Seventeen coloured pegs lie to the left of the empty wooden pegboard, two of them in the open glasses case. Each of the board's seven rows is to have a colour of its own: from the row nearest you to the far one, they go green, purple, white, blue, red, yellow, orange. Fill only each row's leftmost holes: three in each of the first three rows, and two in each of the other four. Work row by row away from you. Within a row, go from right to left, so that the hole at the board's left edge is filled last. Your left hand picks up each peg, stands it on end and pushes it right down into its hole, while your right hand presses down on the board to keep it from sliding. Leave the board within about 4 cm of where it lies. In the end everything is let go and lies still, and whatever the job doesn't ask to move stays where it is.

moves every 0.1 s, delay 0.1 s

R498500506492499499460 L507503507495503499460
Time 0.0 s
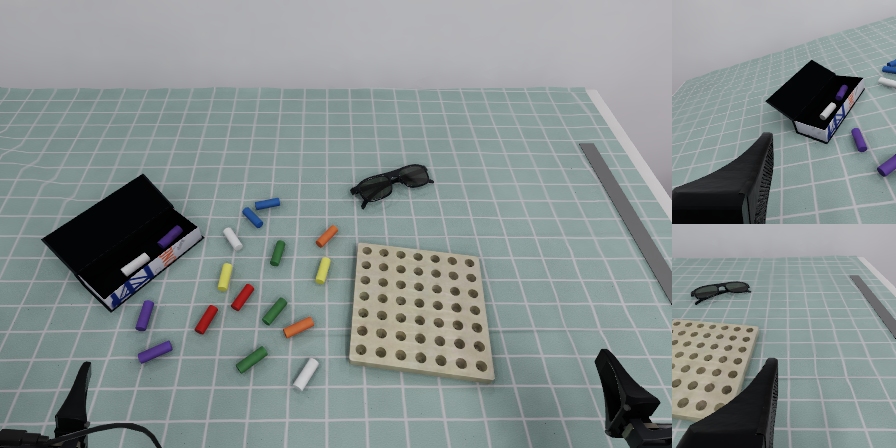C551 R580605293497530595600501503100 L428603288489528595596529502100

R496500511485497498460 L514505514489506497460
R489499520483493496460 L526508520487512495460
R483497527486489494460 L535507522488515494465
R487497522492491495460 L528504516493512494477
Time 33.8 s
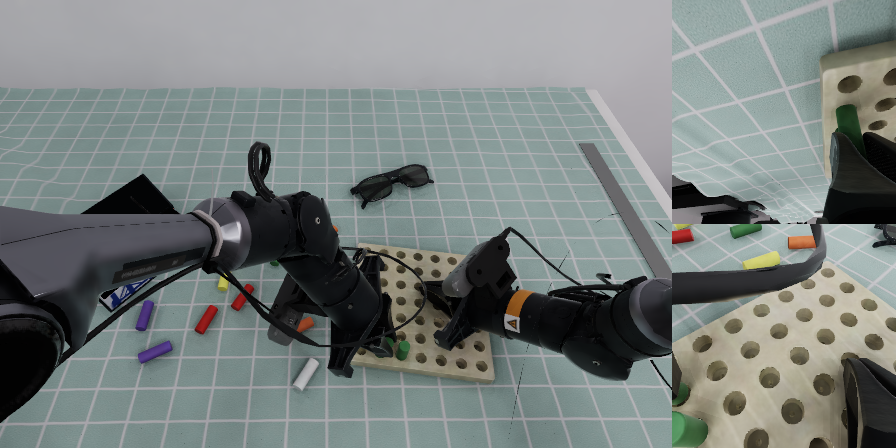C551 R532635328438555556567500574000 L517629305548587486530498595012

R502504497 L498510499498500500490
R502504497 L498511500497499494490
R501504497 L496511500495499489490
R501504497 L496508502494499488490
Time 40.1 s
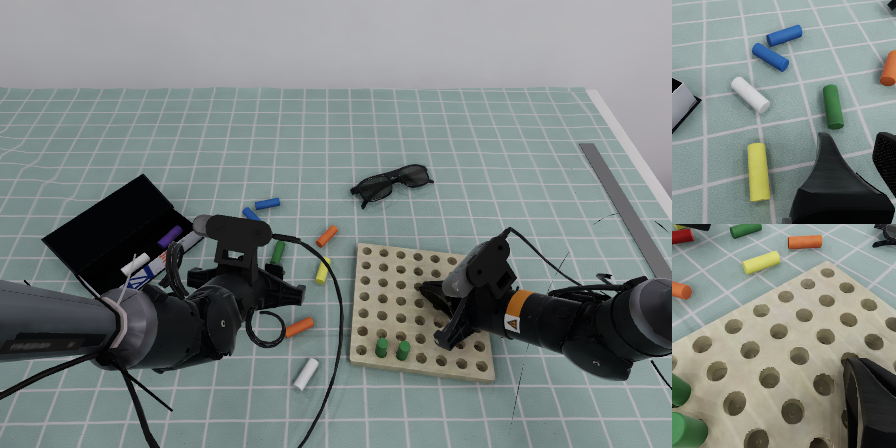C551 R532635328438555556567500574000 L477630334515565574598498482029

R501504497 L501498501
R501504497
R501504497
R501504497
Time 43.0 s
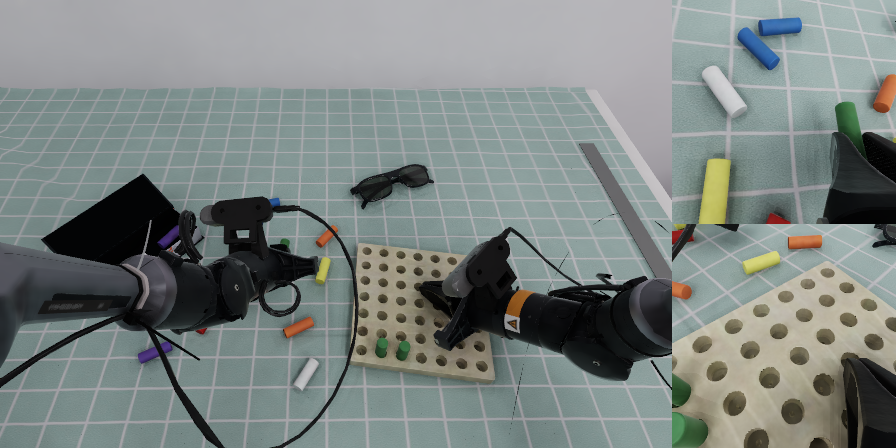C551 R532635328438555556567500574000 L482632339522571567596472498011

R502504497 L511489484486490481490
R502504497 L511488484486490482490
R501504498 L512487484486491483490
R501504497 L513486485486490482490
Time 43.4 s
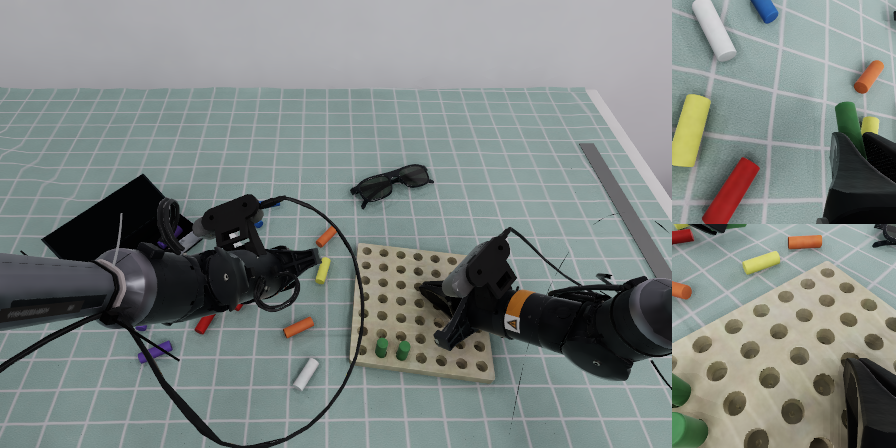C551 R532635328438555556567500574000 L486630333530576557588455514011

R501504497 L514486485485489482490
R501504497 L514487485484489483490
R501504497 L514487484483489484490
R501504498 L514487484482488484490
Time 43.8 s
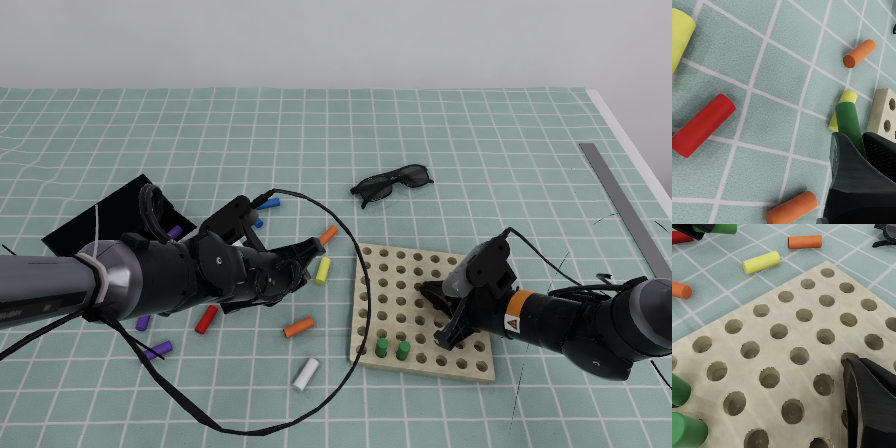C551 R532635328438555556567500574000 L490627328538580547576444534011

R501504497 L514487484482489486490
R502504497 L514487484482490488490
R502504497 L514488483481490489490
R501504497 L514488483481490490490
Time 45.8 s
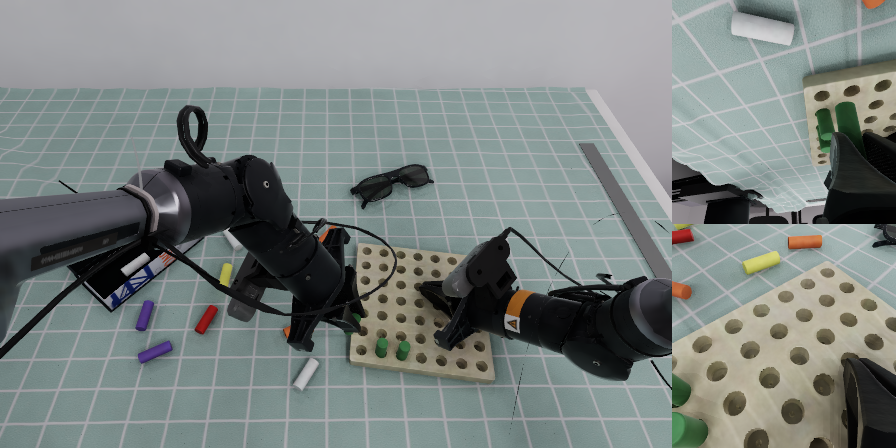C551 R532635328438555556567500574000 L507621309549586489529496596011

R501504497 L506510494
R501504497 L505507495
R502504497 L505508495
R502504497 L506508494
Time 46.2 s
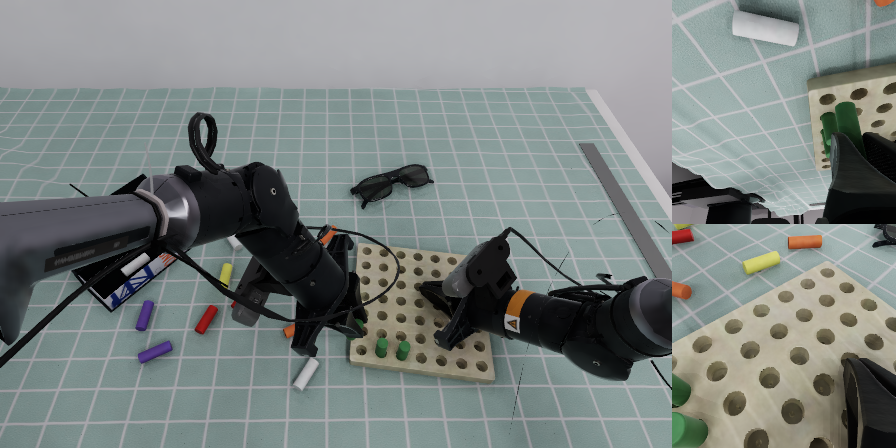C551 R532635328438555556567500574000 L508623308548587488529497596011

R501504498 L506509494
R501504497 L506509494
R502504497 L505507495
R501504498 L504504495
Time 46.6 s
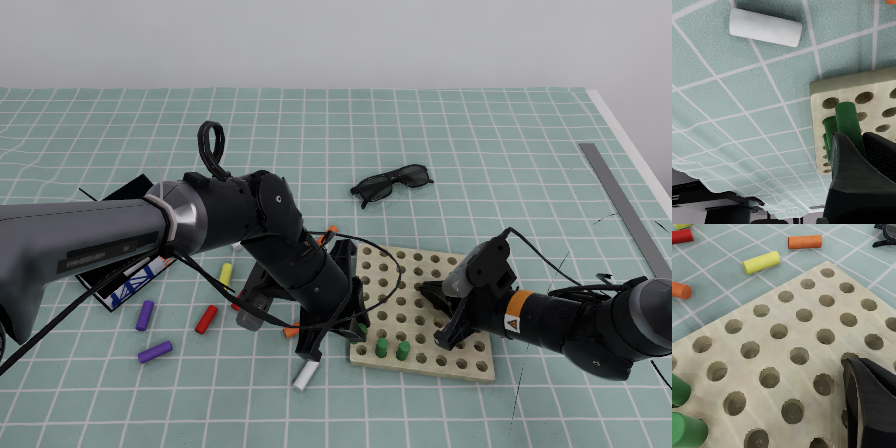C551 R532635328438555556567500574000 L509625308548587488529497596011

R501504498 L503503495
R502504497 L502502495
R502504498 L502502495
R501504498 L503502496
R501504498 L502501497
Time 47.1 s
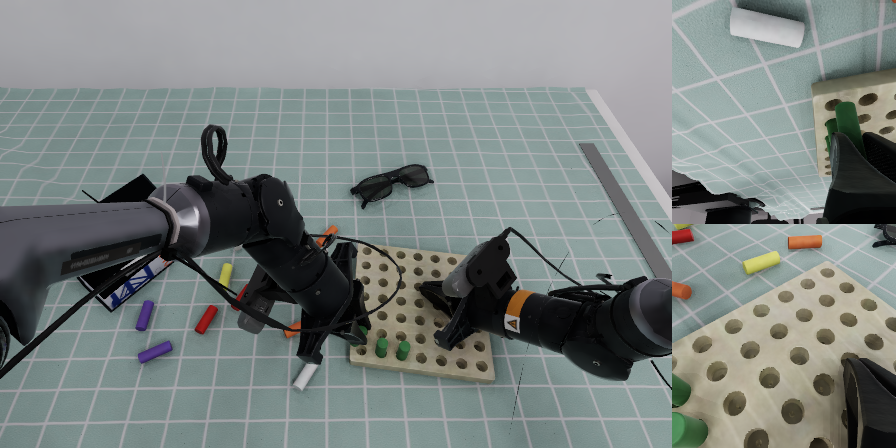C551 R532635328438555556567500574000 L509626307548587488529497596011

R502504497 L502500498
R501504497
R501504498
R501504498
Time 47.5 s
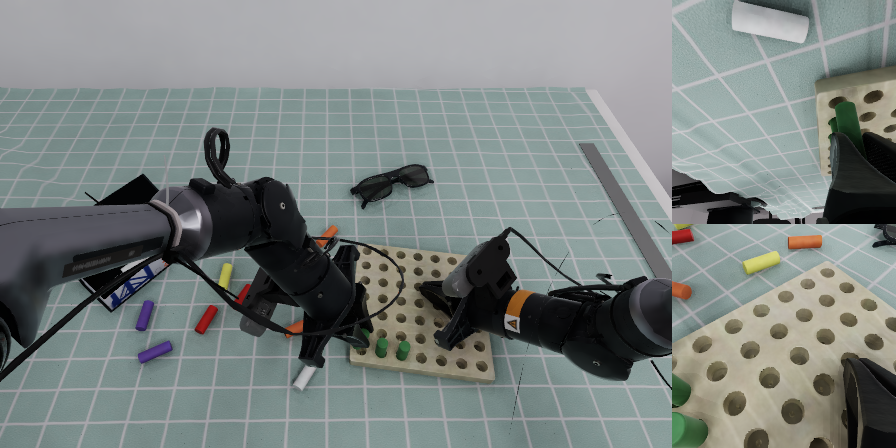C551 R532635328438555556567500574000 L510626307549586487530497595011

R501504497
R502504497 L500502499499500501490
R501504497 L501504498
R501504497 L501506498
R501504498 L500507499499500501490
R501504498 L500507500
R502504497 L501506500
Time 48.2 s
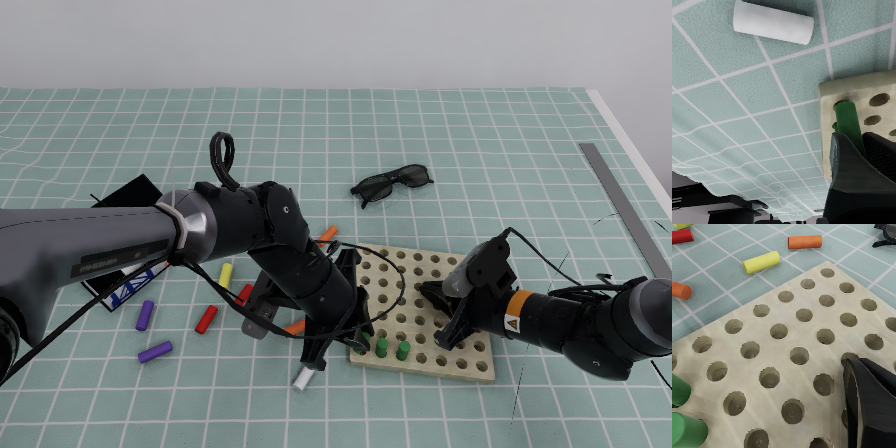C551 R532635328438555556567500574000 L510628306548587486530498595011

R501504497 L501505500
R501504498 L501504499
R501504498 L501504499499501501490
R501504497 L500505498
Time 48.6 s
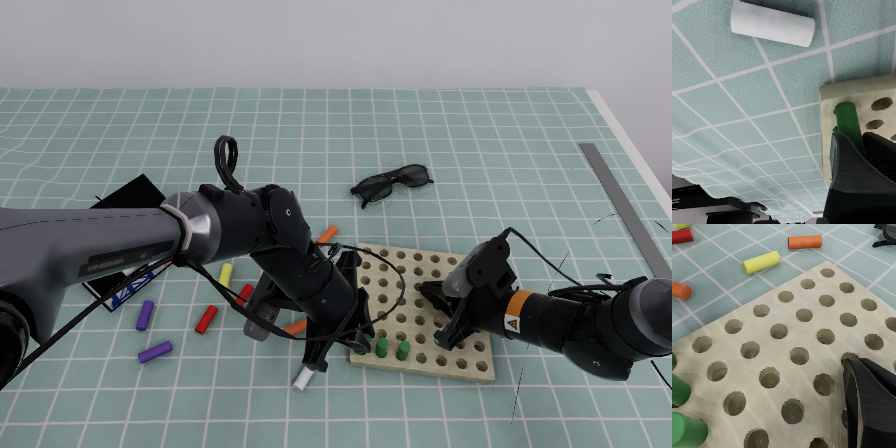C551 R532635328438555556567500574000 L510629306548587487529499596011

R502504497 L500506497
R501504497 L500507497498501502490
R501504498 L499509497498501501490
R501504497 L498511498497501500490
R501504497 L497511499496500495490
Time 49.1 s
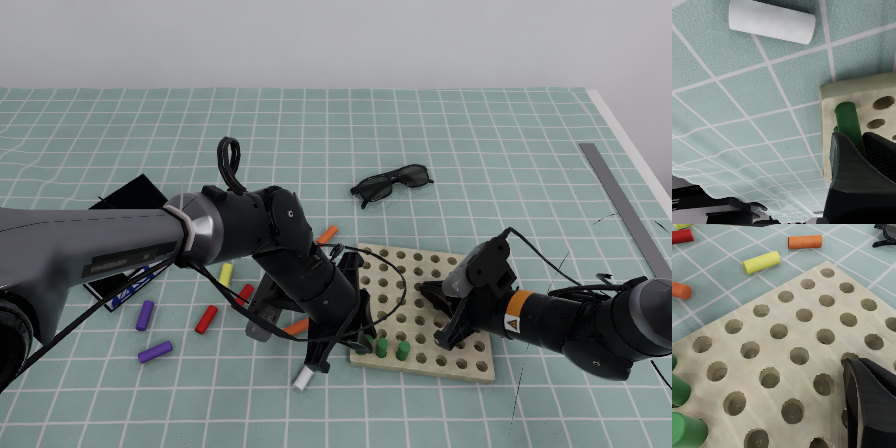C551 R532635328438555556567500574000 L511630306548587485530499595011

R501504498 L495507502496499489490
R501504498 L495504502495499488490
R501504498 L496503503494499488490
R501504498 L497503502495500493490
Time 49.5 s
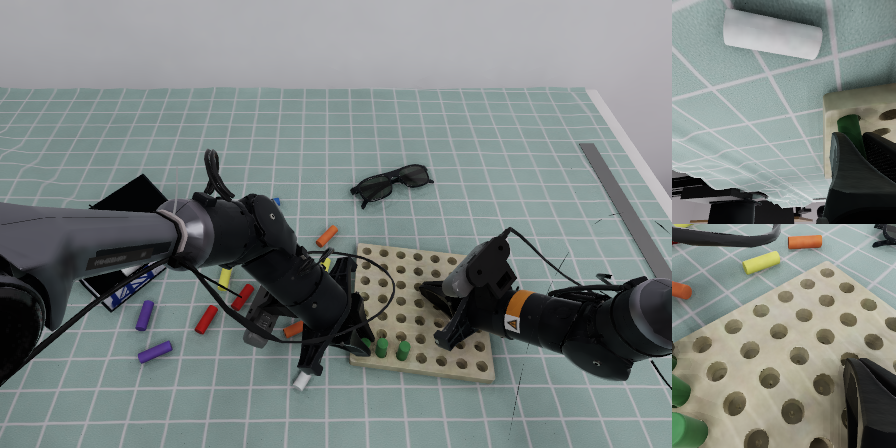C551 R532635328438555556567500574000 L510631306558580483529499596011

R501504498 L497503501497500497490
R501504498 L497503500
R501504498 L497503500
R501504498 L497503500
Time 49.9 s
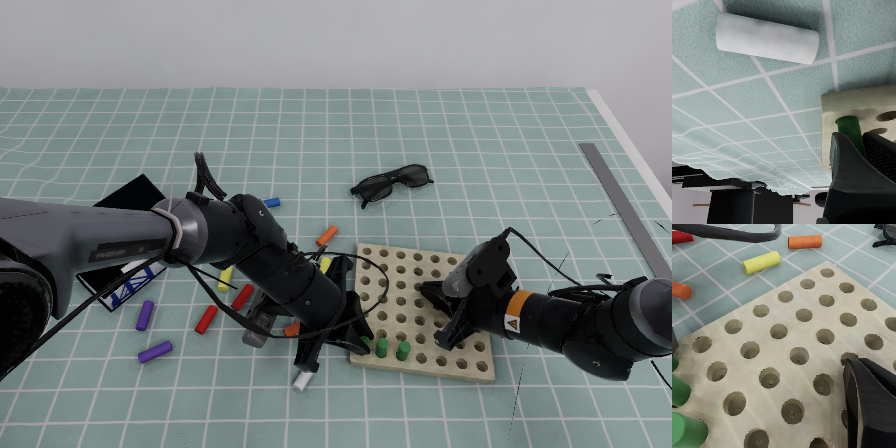C551 R532635328438555556567500574000 L510631307561577482529500596011

R501504498 L497503500
R501504498 L497503500
R501504498 L497503500
R501504498 L498503500
R501504498 L498503500
R501504498 L498503500
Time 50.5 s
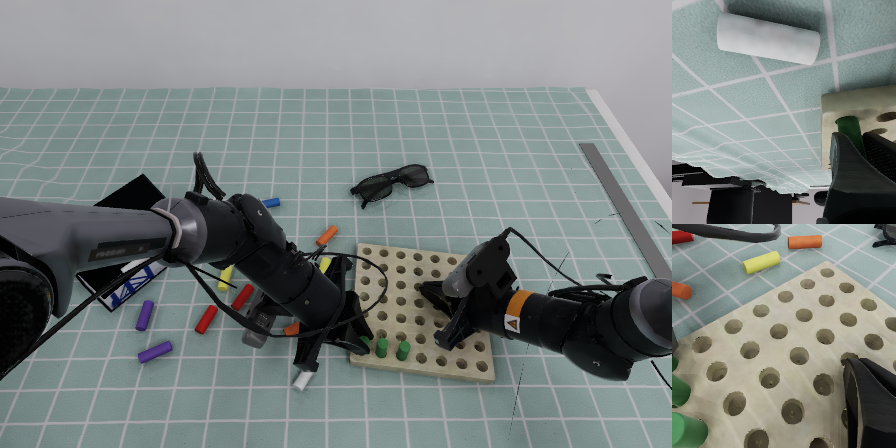C551 R532635328438555556567500574000 L510631307561577481529501596011

R501504498 L498502500499500500514
R501504498 L498502500500500500510
R501504498 L499502500500500501507
R501504498 L501497500
R501504498 L503494501
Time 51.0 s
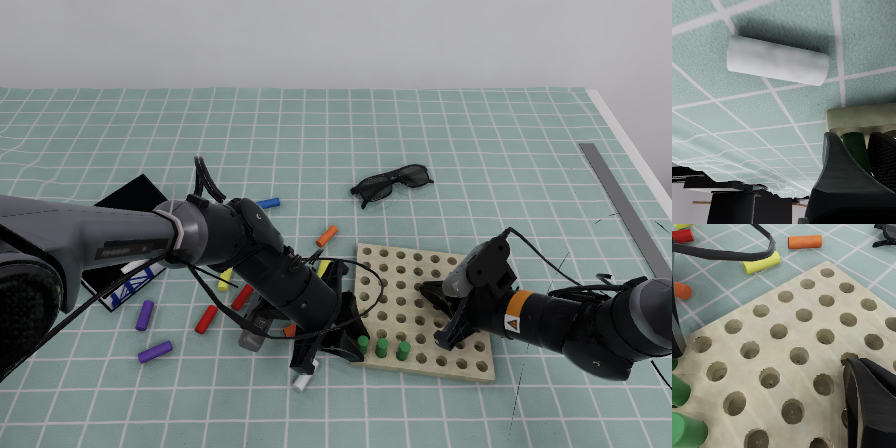C551 R532635328438555556567500574000 L509634306560577480529503596021

R502504498 L502494502
R501504498 L496485504
R501504498 L490475505
R502504498 L486476505508503500500
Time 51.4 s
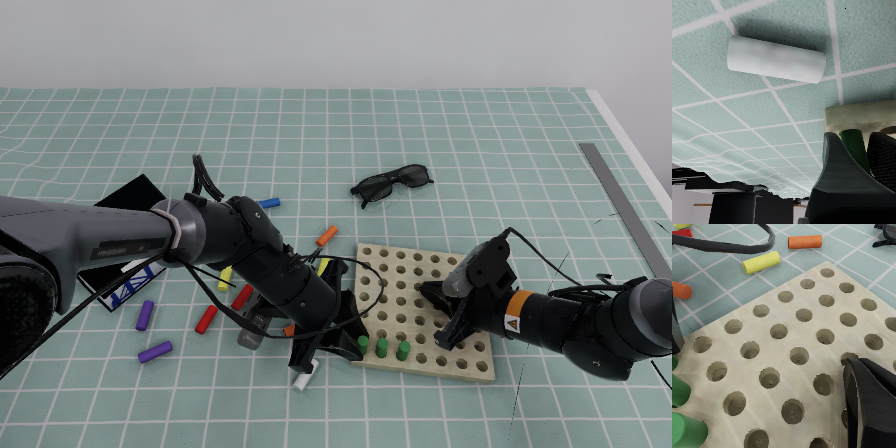C551 R532635328438555556567500574000 L508631307559578481530501596021

R501504498 L484481504515505502500
R501504498 L481488502520508504500
R502504498 L477494501522508505500
R501504498 L475497501522509506509
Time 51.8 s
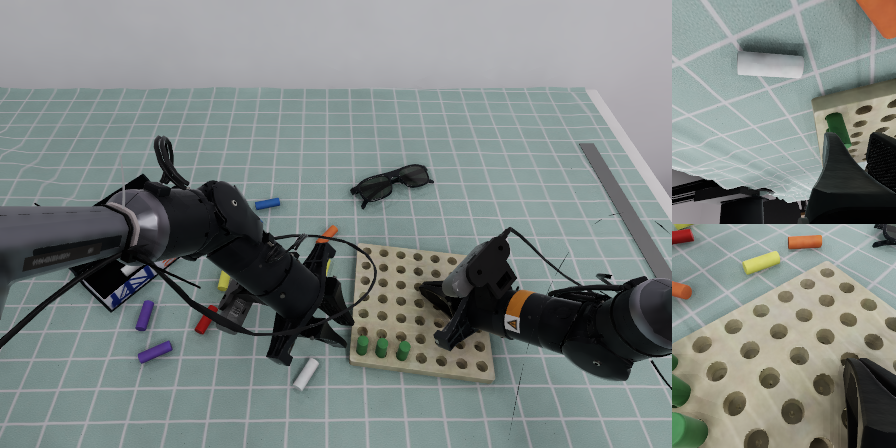C551 R532635328438555556567500574000 L501626308556583492536485592021

R501504498 L473498501523509506509
R502504498 L472498502523509507505
R501504498 L471498502523509508500
R501504498 L470498503523509508500
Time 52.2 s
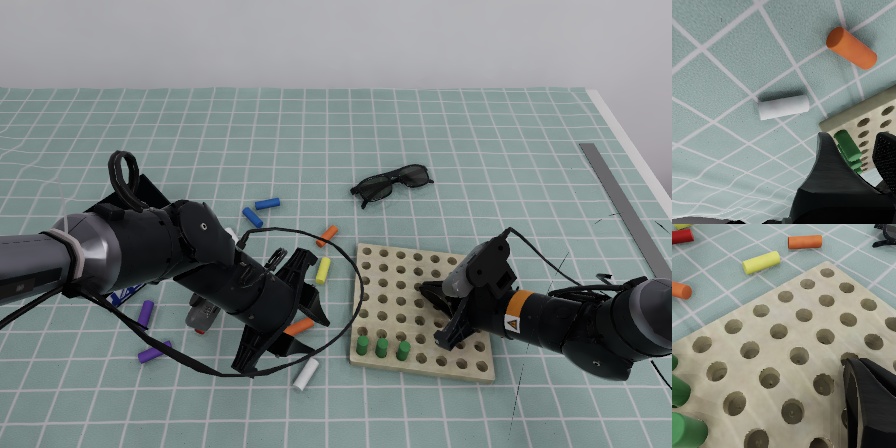C551 R532635328438555556567500574000 L493625307549587506547468582029

R501504498 L469498503522509509500
R501504498 L468499503522509509500
R501504498 L468499503522509510500
R501504498 L467499503522510511500
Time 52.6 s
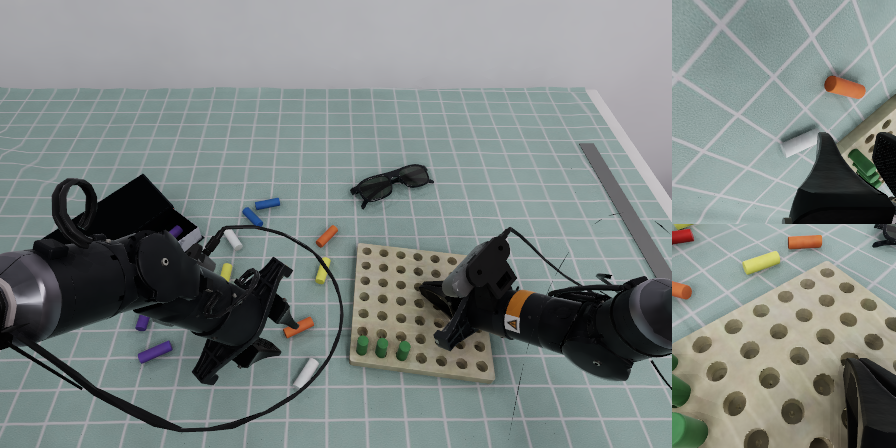C551 R532635328438555556567500574000 L483625306541588522559456568029

R501504498 L467499503522510511500
R501504498 L467499504521510512500
R501504498 L467499504521509512500
R501504498 L466499504520509513500
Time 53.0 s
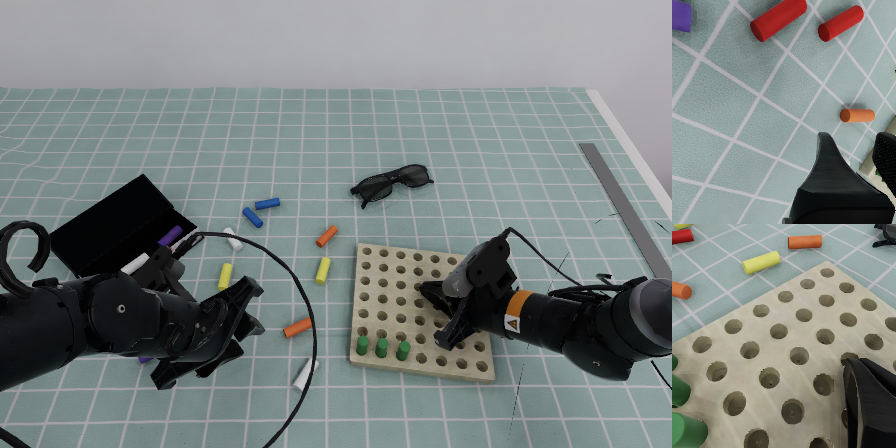C551 R532635328438555556567500574000 L472625306533587537571451550029

R501504498 L466499504520509514500
R501504498 L465499503520509515500
R501504498 L465499503520509516500
R501504498 L465500504519509517500
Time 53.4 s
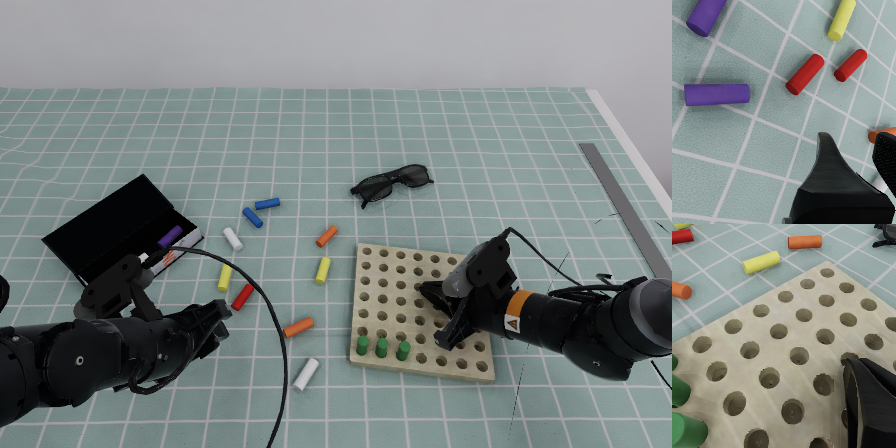C551 R532635328438555556567500574000 L461626306524582551583455533029

R501504498 L465500504518509517500
R501504498 L465500504517508518500
R501504498 L466500504515508518500
R502504498 L476499504511506513500
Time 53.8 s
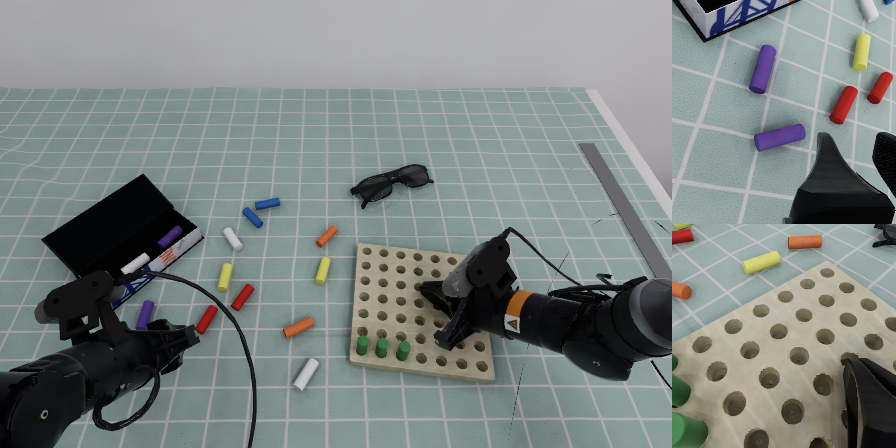C551 R532635328438555556567500574000 L449627306514576563593468518029

R501504498 L480499504509505512500
R501504498 L482500503508505512500
R501504498 L482500503508504512500
R501504498 L484501503506503510500
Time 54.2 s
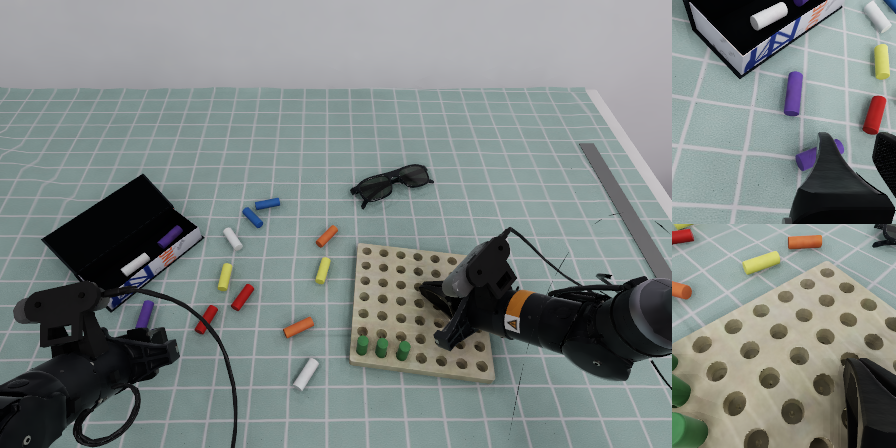C551 R532635328438555556567500574000 L443627306508572569598481509029

R502504498 L486502503504503508500
R501504498 L488504503503503508500
R501504498 L491505502502504508500
R502504498 L492505502502504508500
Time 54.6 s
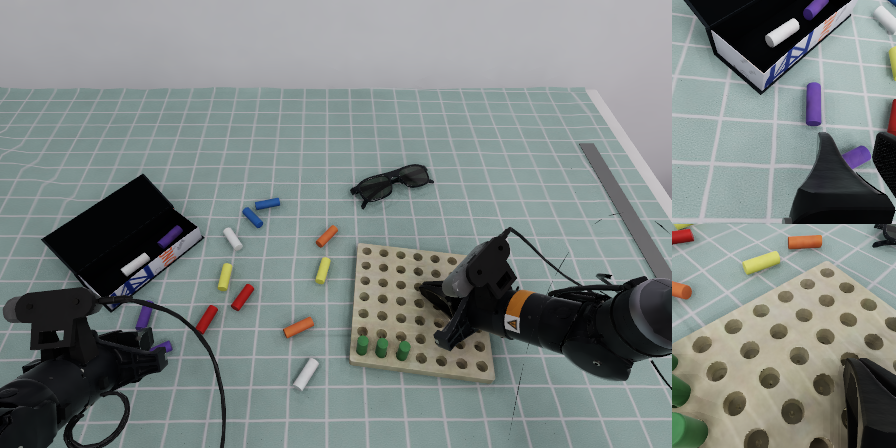C551 R532635328438555556567500574000 L439628307504570571599489505029

R501504498 L491505502502504508500
R501504498 L492504502502503506500
R501504498 L495502501502502504500
R501504498 L498501501
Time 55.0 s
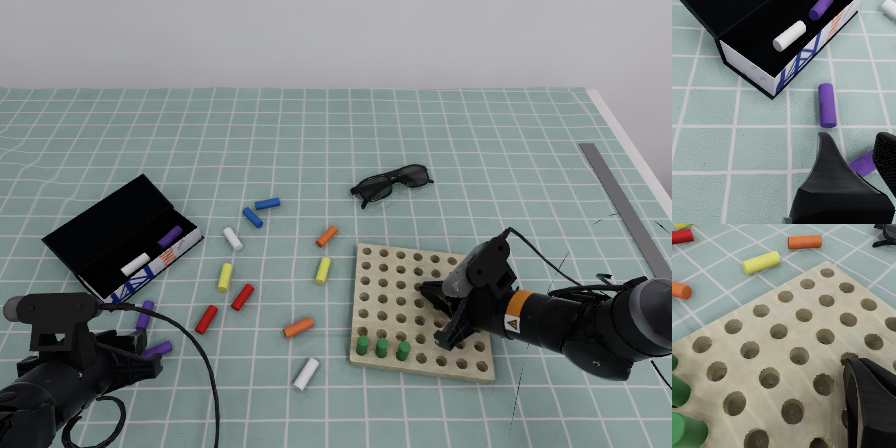C551 R532635328438555556567500574000 L437629307502569572600496501029

R501504498
R501504498
R501504498
R501504498
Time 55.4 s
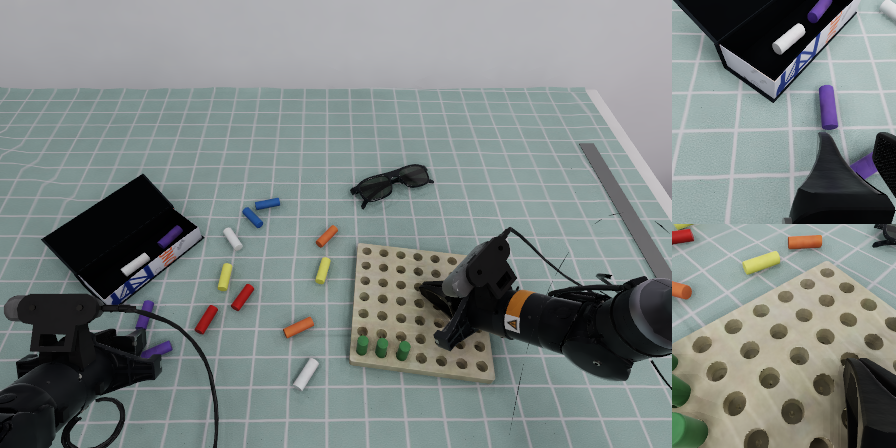C551 R532635328438555556567500574000 L437629307502569572600497500029

R501504498
R501504498
R501504498
R501504498 L499505511501500501500
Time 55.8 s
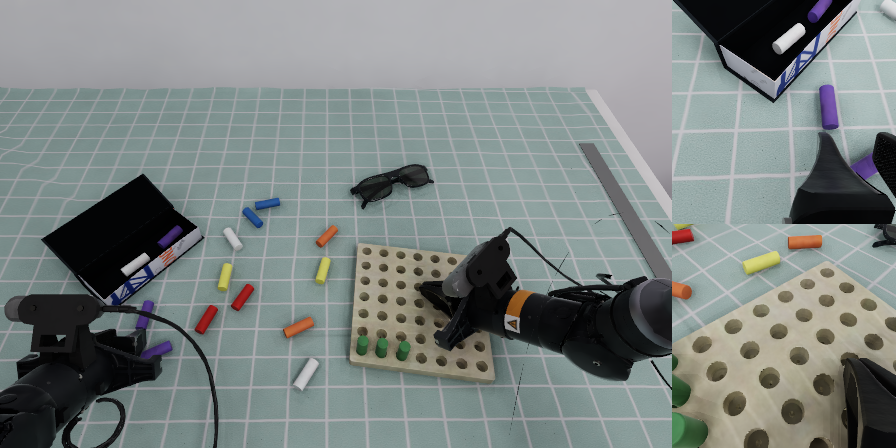C551 R532635328438555556567500574000 L437629308502569573600497500029

R501504498 L499510521503500502500
R501504498 L499513528505500502500
R501504498 L499512531506501502500
R501504498 L499510525506501501500
